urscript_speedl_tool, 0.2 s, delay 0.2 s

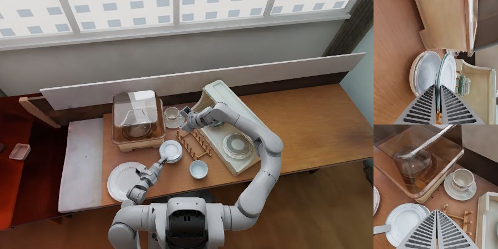R -4 1163 739, -41 85 35, 65 0 76, 0. L -99 1307 595, 38 46 80, 20 -89 42, 8. Camera 1414, 2 84 55, 100 -3 0

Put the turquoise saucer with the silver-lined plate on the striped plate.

speedl(in_tool([0.000, 0.000, 0.000, 0.00, 0.00, 0.00]), a=5) # right
rq_move(255) # right
speedl(in_tool([-0.161, 0.142, 0.076, 0.01, -0.38, 0.18]), a=5) # left
rq_move(255) # left
